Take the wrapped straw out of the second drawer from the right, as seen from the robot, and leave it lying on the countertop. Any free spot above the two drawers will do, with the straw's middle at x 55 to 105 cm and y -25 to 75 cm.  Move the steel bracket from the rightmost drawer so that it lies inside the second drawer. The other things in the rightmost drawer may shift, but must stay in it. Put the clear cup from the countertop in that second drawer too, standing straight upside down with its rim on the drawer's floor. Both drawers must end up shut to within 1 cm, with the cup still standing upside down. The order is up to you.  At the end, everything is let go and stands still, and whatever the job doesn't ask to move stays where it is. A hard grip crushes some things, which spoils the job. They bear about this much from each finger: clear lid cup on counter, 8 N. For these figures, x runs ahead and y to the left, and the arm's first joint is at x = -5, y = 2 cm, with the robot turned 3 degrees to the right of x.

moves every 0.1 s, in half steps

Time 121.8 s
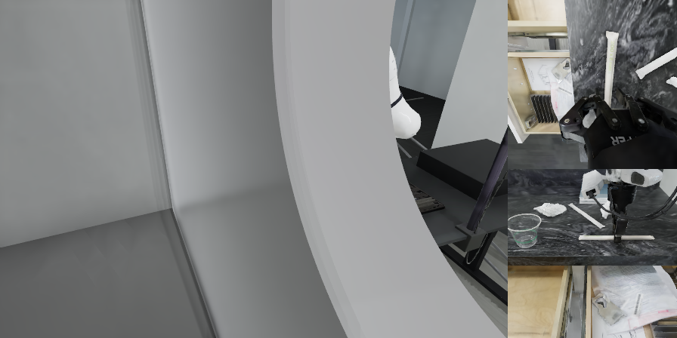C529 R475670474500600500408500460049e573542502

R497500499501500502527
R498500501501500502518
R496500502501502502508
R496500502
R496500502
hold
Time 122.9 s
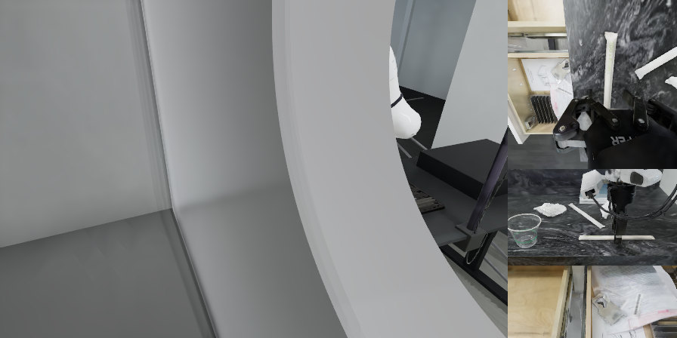C529 R475670474499600500408500461072e574541502

R501482502
R512464505497502499500
R523448508496504500500
R548444513488512499500
R570446516483520498500
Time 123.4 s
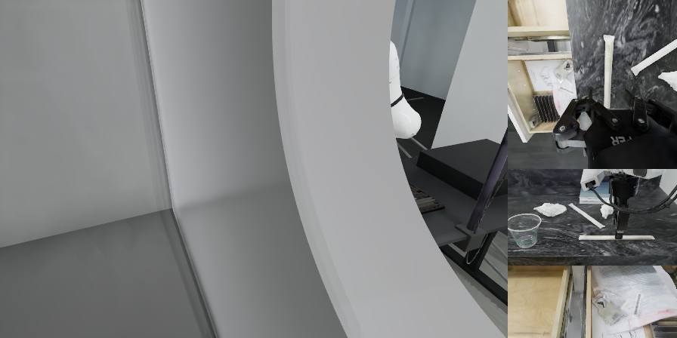C529 R477664475498600498407497464072e578538505

R592464518475528500500
R604478519469532501500
R588490516473528501500
R591492517473528501500
R591492517470530503500
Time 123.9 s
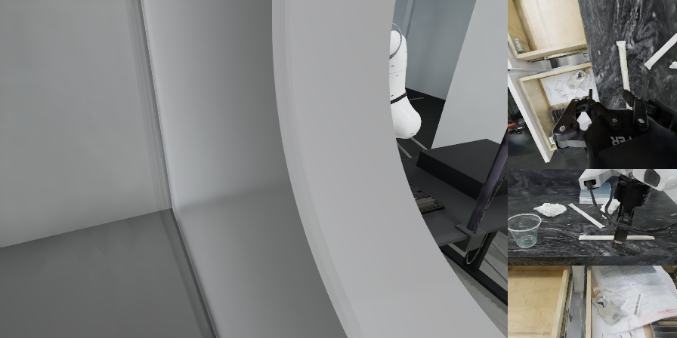C529 R492662478496599483402493483072e588529513

R576490511474526503500
R582488513472524504500
R585486513471526505500
R570486512473522505500
R570494521473524505500
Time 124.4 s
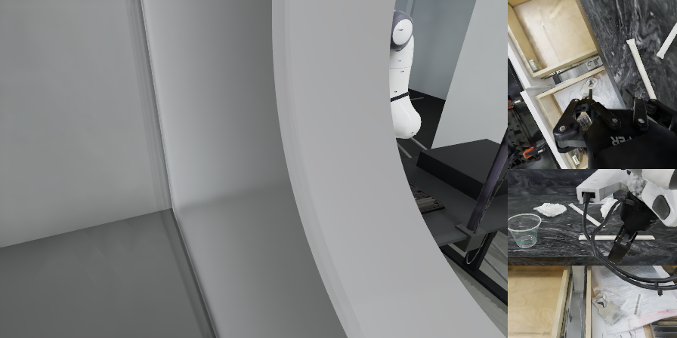C529 R505663481491595471400491502072e597524520

R572500524472528506500
R552498520477520508500
R544514526479520507500
R535526531477522508500
R521526527481518508500
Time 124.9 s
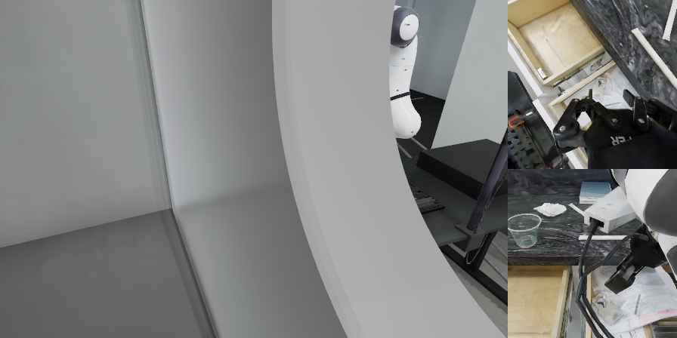C529 R519667487483589458403492522072e602522524

R514538534481516508500
R505550538481518508500
R498552533481516508500
R491566525481514506500
R484576516481514506500
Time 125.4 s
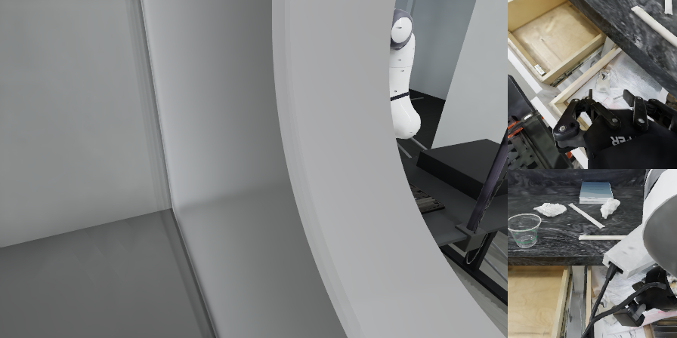C529 R525676494476585453406493534072e599523523

R470586496485510506500
R457592480490506507500
R442594463493502508500
R435592456495500507500
R440574460497498506500
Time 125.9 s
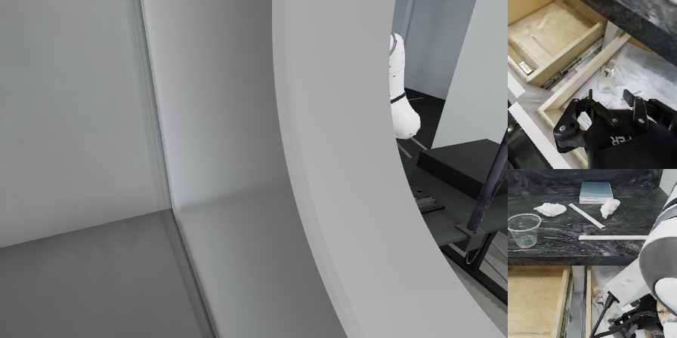C529 R525691493473582449409495540072e584531513

R444568460498498505500
R446560459499498507500
R450548461498498508500
R455544463497498506500e451544477
R457540467497498506500e454542482
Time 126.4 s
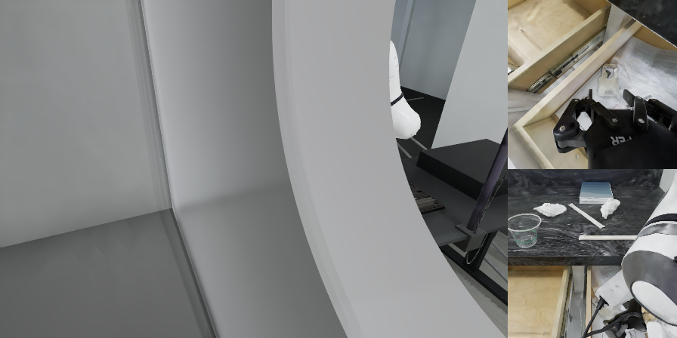C529 R522700489474583450408495540072e576538507

R458534468495498507500
R457526475495498507500
R458524477495500507500
R458522477493500508500
R459524475493500508500
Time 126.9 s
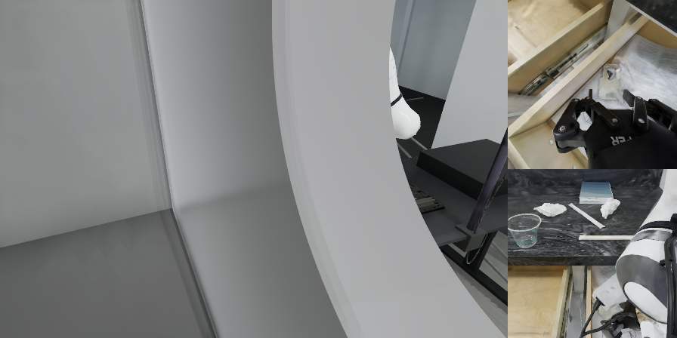C529 R521704487475583451408495539072e573541504

R462522475493500508500
R462520475495500507500
R463518474495500507500
R464514476495500507500
R465512478495500507500
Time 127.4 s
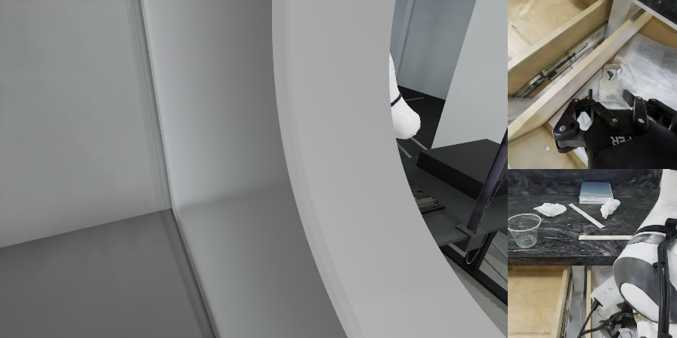C529 R520706486474583451408495539072e571543503

R467510481495498507500
R467508481496498509500
R467508481493498508500
R467506481493500508500
R472508486495500507500
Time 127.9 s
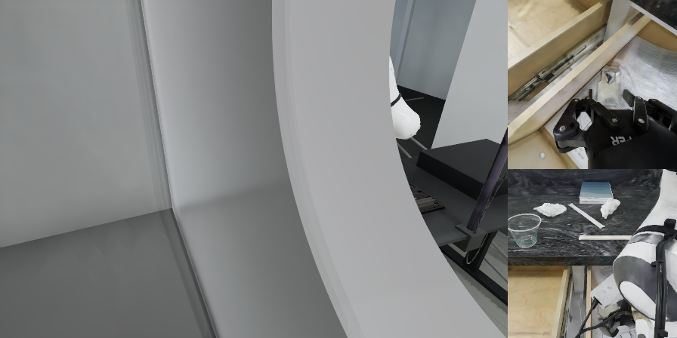C529 R517706484473582449408494539072e570544503

R480508493
R491504496
hold
hold
R502496499
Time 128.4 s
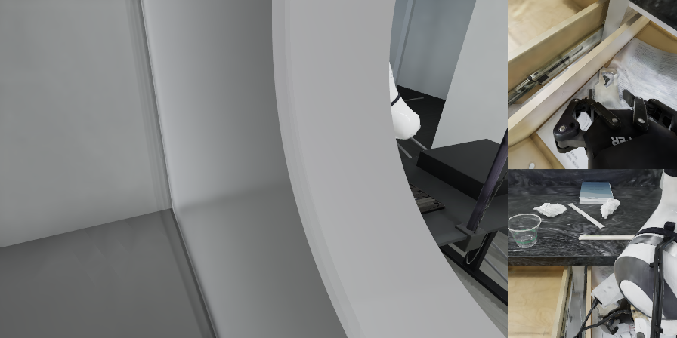C529 R515707484471581449408492539072e568546503

R502496499
R502496499
R502496499500500500460
R502496499500500500460
R502496499500500500460
R503496501500500500460
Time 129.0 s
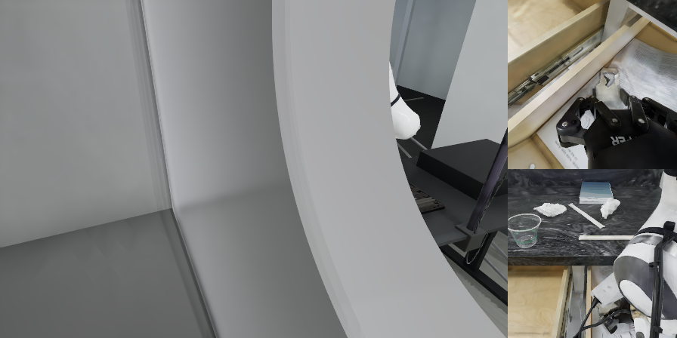C529 R515707483471581448408492539058e568546503

R504498503502500499460
R502498504502500499460
R504498503502500499460
R504498503
R504498503
R504498503
R502498504
R504498503
R504498503
R504496503
R504496503
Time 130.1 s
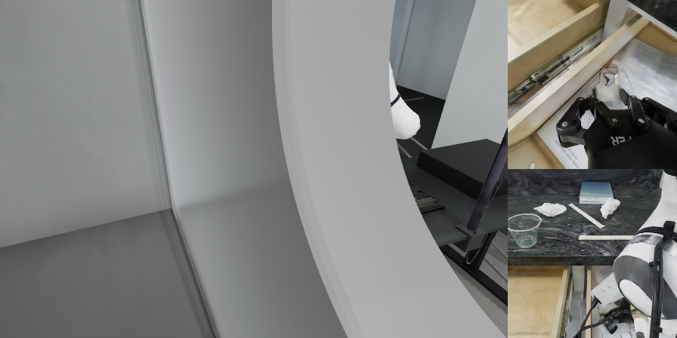C529 R515707484471581449408492539058e569545503

R504488503
R503480501
R505456502
R507436505
R510406506
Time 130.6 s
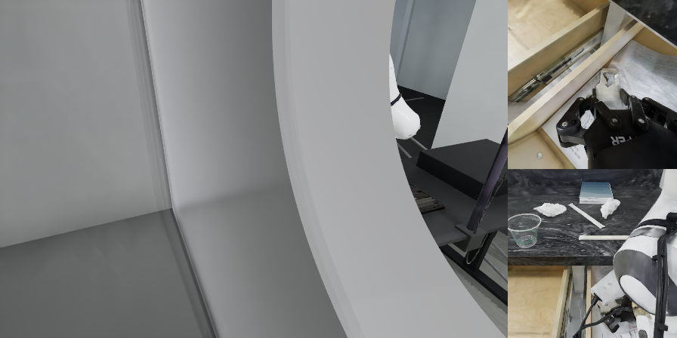C529 R516702485472582450408492539058e573541506

R510384506
R509364504
R510352501
R511388499494502501490
R512428496494502501490
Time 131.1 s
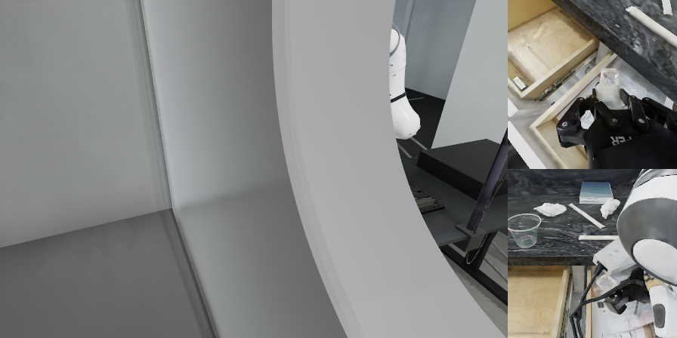C529 R516682486471581450408491539058e587529515

R513466495
R511492499
R505502497
hold
R495500496
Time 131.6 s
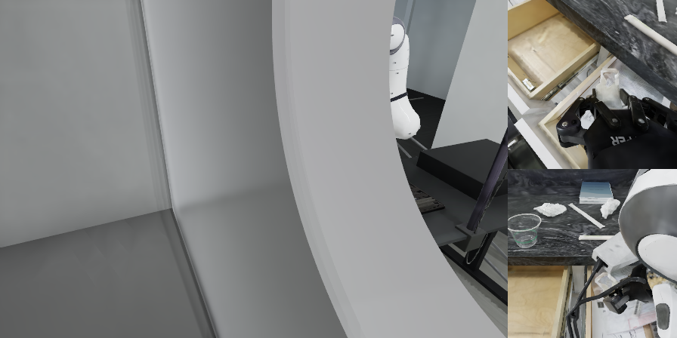C529 R518679486471581449408492539058e591527517

R495500496
R494500497
R495500498
R500498487497498499490
R505498475
R515496448497492499490
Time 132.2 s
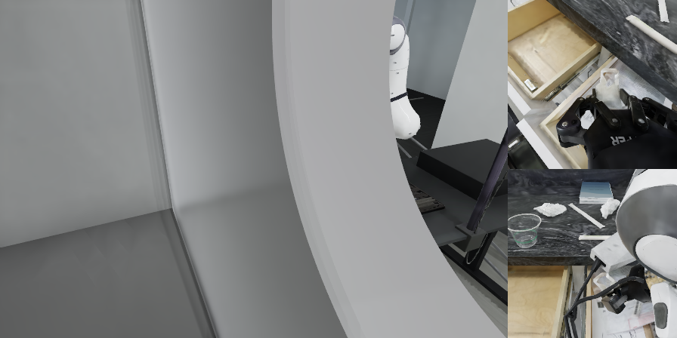C529 R519679485472581449408493538058e592527517

R525494425497490499490
R523494429497492499490
R527494424500492500490
R528494421500492500490
R530494418501492502490
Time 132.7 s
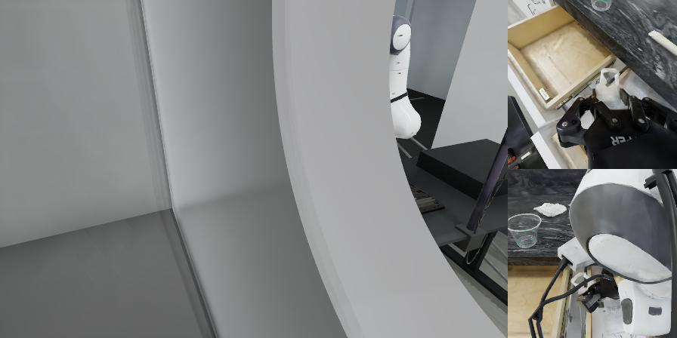C529 R524679472478581445405495531058e593527514

R521496438
R523498437503496501490
R523500433503496501490
R528502421503494501490
R521504438
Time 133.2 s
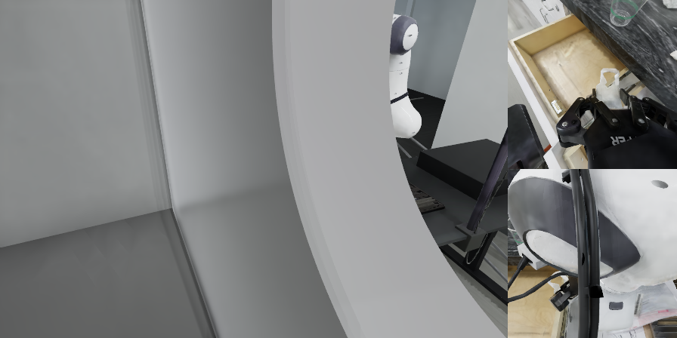C529 R530677458481580443403495525058e595527511

R524510435504496500490
R525514432504496500490
R528516421504494498490
R521518438504496500490
R519526435506496499490
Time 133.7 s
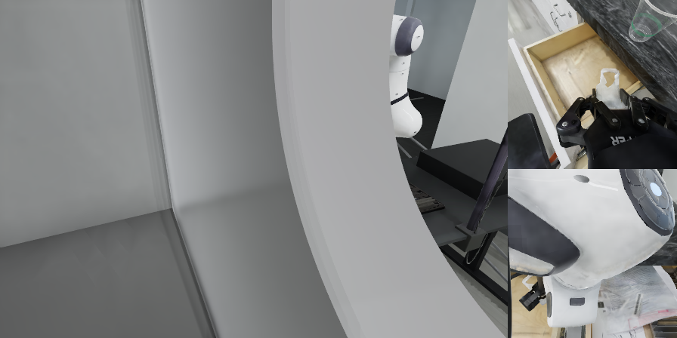C529 R537677444486580442402496518058e596528506

R519532430504496500490
R518536429
R514556429504498500490
R507574433
R500576445505498502490
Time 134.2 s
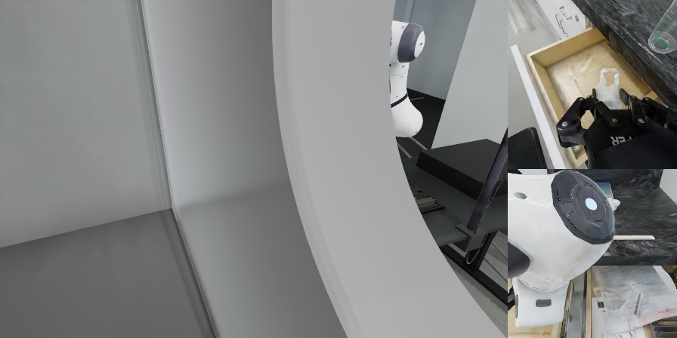C529 R542681431488580441401497516058e594532498

R490590453505498502490
R484596458505500502490
R484592461
R484588466
R485578472
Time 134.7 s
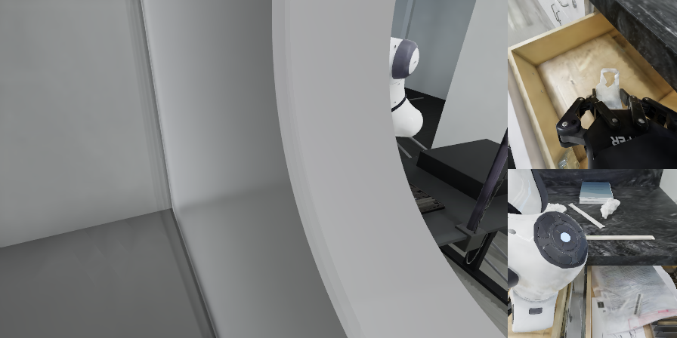C529 R541694425489581443401498515058e588541488

R485566476
R486556478
R489540483
R490534485
R491532487
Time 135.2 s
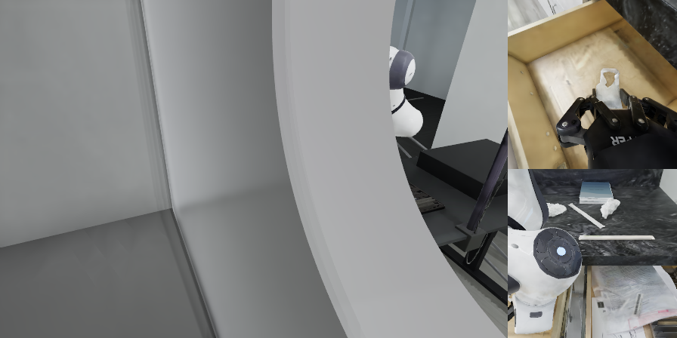C529 R539701423489582443401498515058e584546483

R492532489
R492534489
R493530490
R495530491
R495530491
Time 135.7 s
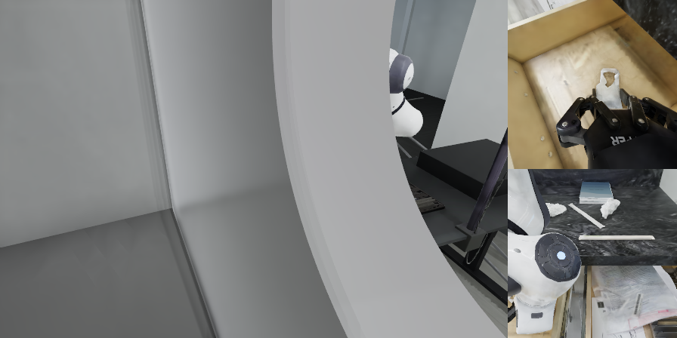C529 R539704422489582443401498515058e583548482

R495526491
R496522493
R496518493
R497516495
R497514495
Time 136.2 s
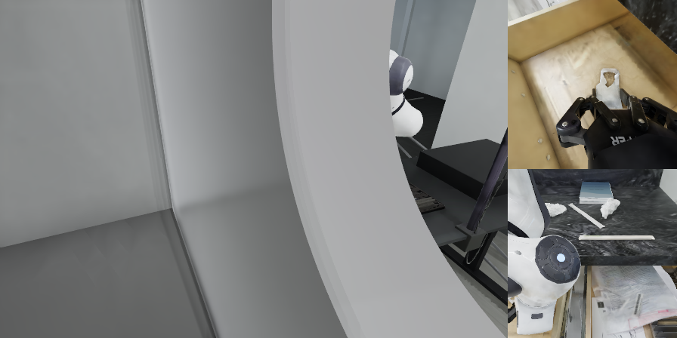C529 R538705422489582443401497515058e583549481

R497514495
R498514496
R499512498
R499506498
hold
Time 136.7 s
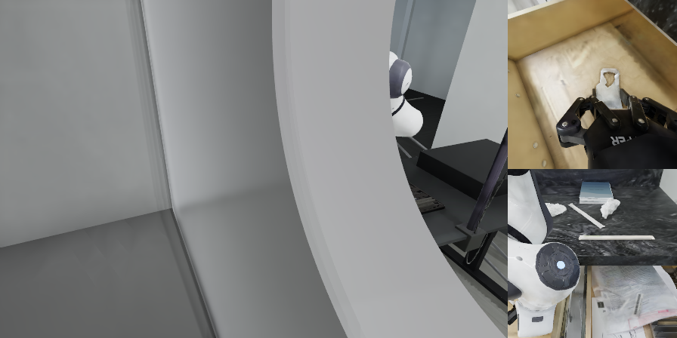C529 R538707421488581443401496515058e582551480

hold
hold
hold
hold
hold
R501498502500500500514
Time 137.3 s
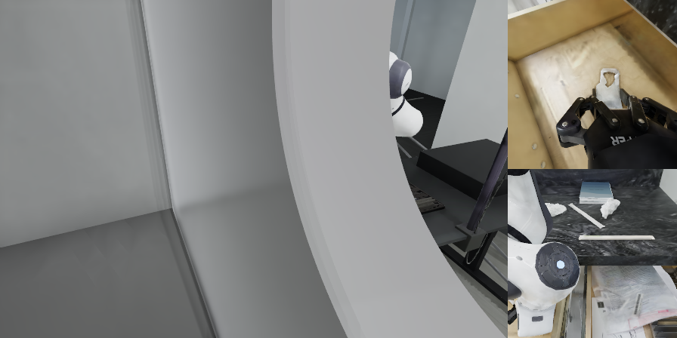C529 R538707421488581443401496515058e582551480

R501498502500500500513
R501498502500500500513
R501498502500500500506
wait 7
R502488504
R505478504
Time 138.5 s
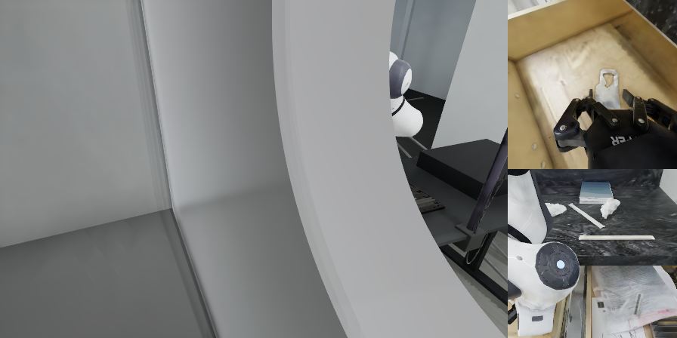C529 R538707421488581443401496515070e582550481

R507450510
R510426518
R516396534
R524374548
R532364571
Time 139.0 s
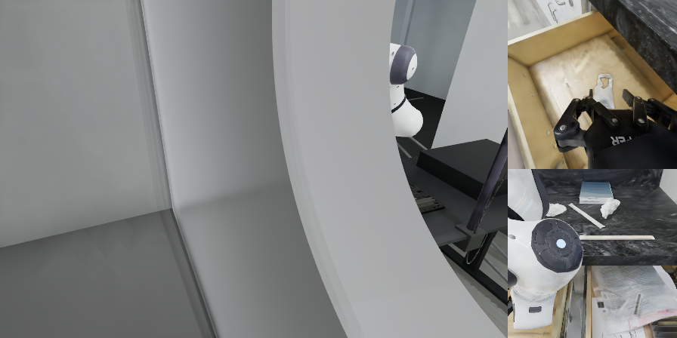C529 R538696423487580442401495515070e586543486

R537362589
R535388602
R533414607
R530440602501498497500
R528462601
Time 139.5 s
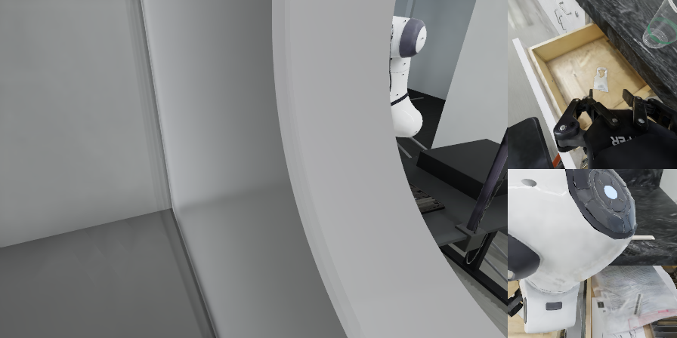C529 R542677440487581443401495515070e597528505

R524476599
R519482599497496495500
R513486575495496496500
R513486575495498496500
R512486577496498497500
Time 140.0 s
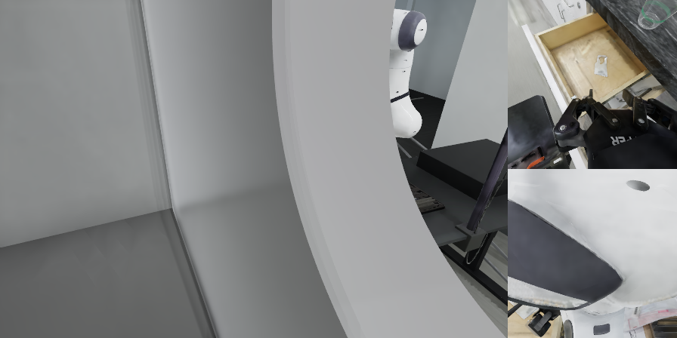C529 R545676457489582443401496514070e601524514

R513486586496496497500
R509486570495496498500
R508484573495496498500
R509486579496496500500
R509486588496496500500
